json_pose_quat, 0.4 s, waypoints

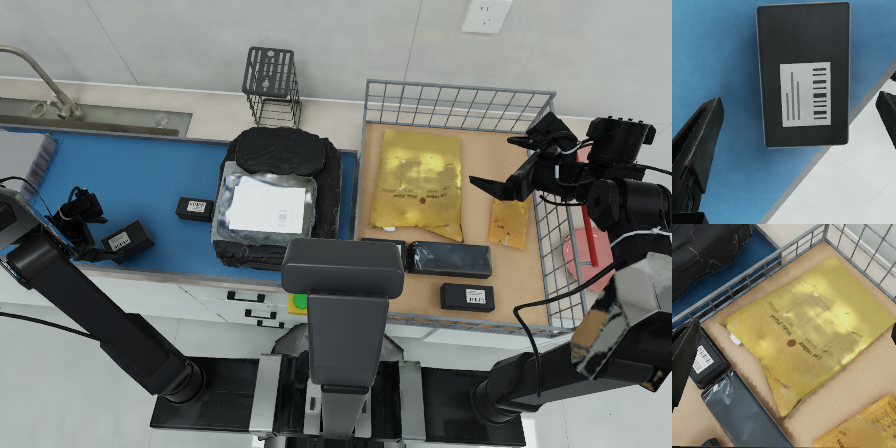R 357 -255 350, 58 64 -50, 74 -67 -1, 106. L 257 518 137, 31 -39 -87, -79 -61 -1, 87. Camera -41 2 936, 41 3 -91, 6 -100 0
{"right": {"position": [0.357, -0.255, 0.350], "rotation": [0.205, -0.793, -0.350, -0.455], "gripper": 0.106}, "left": {"position": [0.257, 0.518, 0.137], "rotation": [0.111, 0.866, -0.429, 0.231], "gripper": 0.087}}

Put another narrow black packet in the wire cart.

{"right": {"rotation": [0.204, -0.793, -0.350, -0.455]}, "left": {"position": [0.264, 0.502, 0.099], "rotation": [0.113, 0.868, -0.425, 0.232], "gripper": 0.084}}
